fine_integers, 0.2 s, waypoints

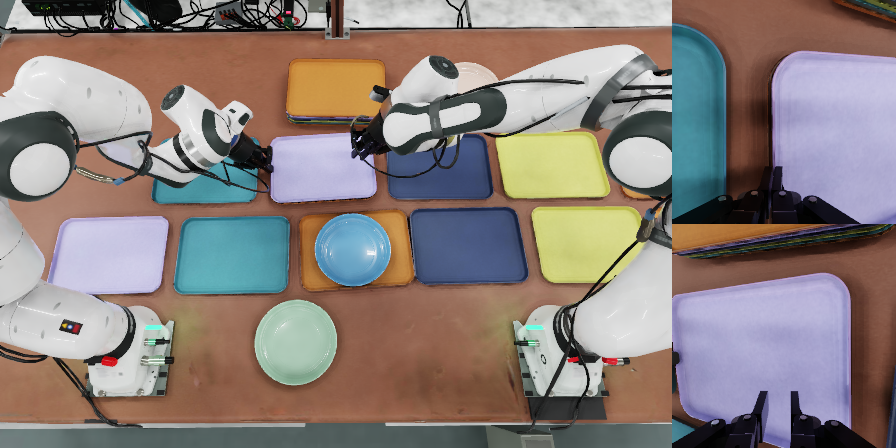R 466 -47 92, -1 44 -90, 1 -90 -44, 22. L 458 208 31, 3 -43 -90, 6 -90 44, 4. Camera -102 10 1043, 36 1 -93, 0 -100 -1
46581,-4657,9244,-26898,-226,158,2205,45762,20755,3111,26893,916,185,406

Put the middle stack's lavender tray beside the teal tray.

46610,-4622,9173,-26899,-262,132,2238,45764,20855,5619,26919,846,199,0
